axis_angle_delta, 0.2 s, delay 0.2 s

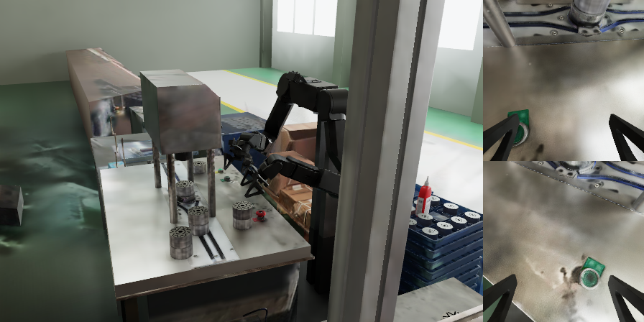R 385 -15 61, 58 43 -69, 52 -85 -9, 99. L 415 213 56, 72 -19 -67, -18 -98 8, 99. Camera 1005 1739 780, -33 -88 -34, -94 35 0

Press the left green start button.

right position: -0.5 1.2 -0.1; rotation: -0.36 0.87 -0.32 1.4; gripper: 9.9
left position: -1.1 0.8 0.1; rotation: 0.03 1.00 -0.01 1.8; gripper: 10.0
